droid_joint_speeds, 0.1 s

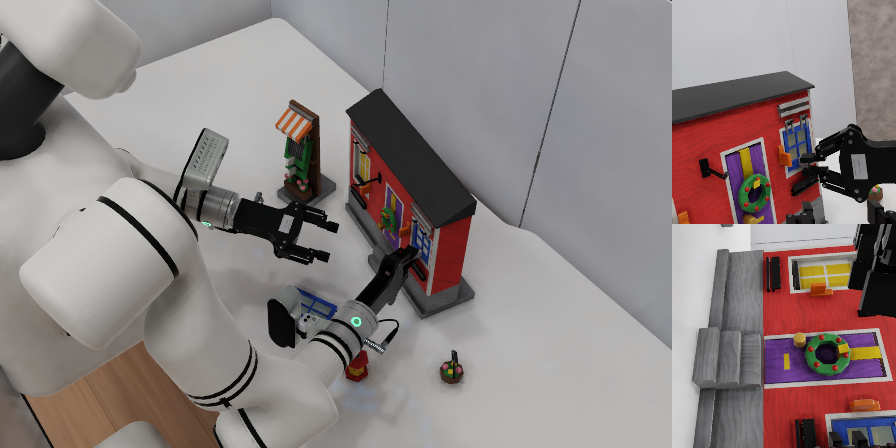R joints 19 119 -161 -40 -106 63 72, 429 -100 121, 95 31 -4, 5 -1 100, 13. L joints -15 -104 -24 -65 -42 -37 195, 344 -8 130, 63 -75 -20, -78 -61 -13, 48. Camera -104 -627 989, 41 54 -73, 80 -60 0

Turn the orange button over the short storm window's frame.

[0.00, 0.00, 0.00, 0.00, 0.00, 0.00, 0.00, 0.85, 0.18, -0.51, -0.63, -0.25, -0.32, 0.84, 0.66, 0.32]
